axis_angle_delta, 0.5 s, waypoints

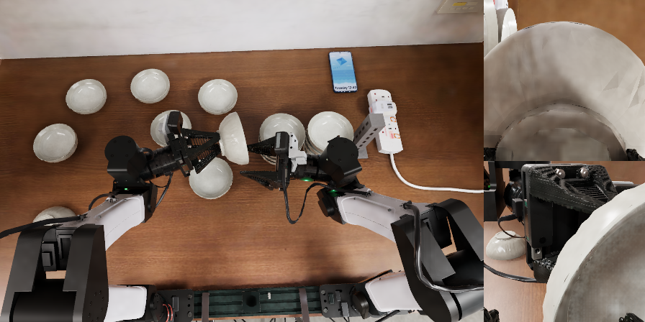R 290 12 209, 15 99 1, 99 -15 -2, 51. L 331 79 212, 32 -95 -1, 3 0 100, 57. Camera 66 24 793, 36 0 -93, -4 -100 -1

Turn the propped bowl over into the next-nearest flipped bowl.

right position: 0.2 0.0 0.1; rotation: 0.20 -0.35 -0.91 0.4; gripper: 4.7
left position: 0.0 0.0 0.0; gripper: 1.6
